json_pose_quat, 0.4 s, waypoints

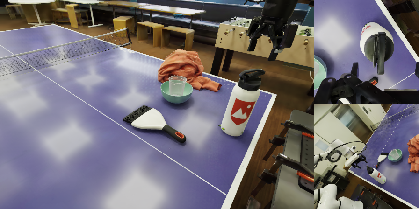R 384 -40 327, 0 1 -100, -78 63 1, 88. Camera 328 588 506, 48 -65 -58, -79 -61 2
{"arm": {"position": [0.384, -0.040, 0.327], "rotation": [0.001, 0.430, -0.903, -0.003], "gripper": 0.088}}

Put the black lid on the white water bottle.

{"done": true}
